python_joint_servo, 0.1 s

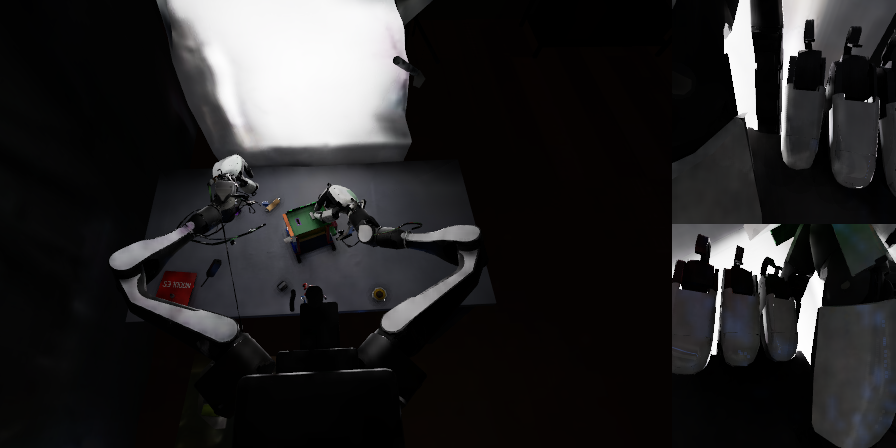R joints -32 -68 55 -126 -40 115, 456 -3 144, 3 97 -24, -100 3 -1, 0, tips 40 85 66, 40 60 72, 24 76 9, 40 74 -4, 55 73 -17. L joints 16 -57 65 -93 -41 119, 562 204 179, 37 -74 -56, 92 37 12, 24, tips 33 -96 72, 32 -46 74, 19 -71 12, 33 -72 -1, 47 -71 -13. Camera -169 -33 1194, 48 -3 -88, -4 -100 1
right.servo_j([-0.559, -1.185, 0.965, -2.198, -0.706, 1.999])
right.gripper.move(0.000)
right.move_thumb(0.040, 0.085, 0.066)
right.move_index(0.040, 0.060, 0.072)
right.move_middle(0.024, 0.076, 0.009)
right.move_ring(0.040, 0.074, -0.004)
right.move_little(0.055, 0.073, -0.017)
left.servo_j([0.279, -1.000, 1.138, -1.624, -0.708, 2.078])
left.gripper.move(0.024)
left.move_thumb(0.033, -0.096, 0.072)
left.move_index(0.032, -0.046, 0.074)
left.move_middle(0.019, -0.071, 0.012)
left.move_ring(0.033, -0.072, -0.001)
left.move_little(0.047, -0.071, -0.013)

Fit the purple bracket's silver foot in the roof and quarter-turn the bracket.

right.servo_j([-0.597, -1.190, 0.967, -2.193, -0.661, 1.965])
right.move_index(0.040, 0.061, 0.072)
left.servo_j([0.307, -1.003, 1.145, -1.707, -0.809, 2.033])
left.gripper.move(0.030)
left.move_thumb(0.033, -0.095, 0.072)
